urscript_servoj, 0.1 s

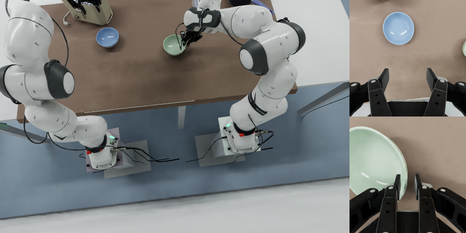R joints 6 7 14 -128 28 137 -4, 500 -149 49, -2 34 -94, 7 -94 -34, 25. L joints -5 -2 -7 -94 -6 92 -7, 534 304 324, -3 -9 -100, -3 -100 9, 66. Camera -277 -12 1137, 29 -2 -96, -11 -99 -1
servoj([0.1105, 0.1261, 0.2386, -2.2300, 0.4880, 2.3963, -0.0664]) # right
rq_move(182) # right
servoj([-0.0926, -0.0382, -0.1230, -1.6485, -0.1066, 1.6008, -0.1174]) # left
rq_move(64) # left

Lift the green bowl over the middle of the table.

servoj([0.1170, 0.1490, 0.2365, -2.2166, 0.4850, 2.4113, -0.0583]) # right
rq_move(255) # right
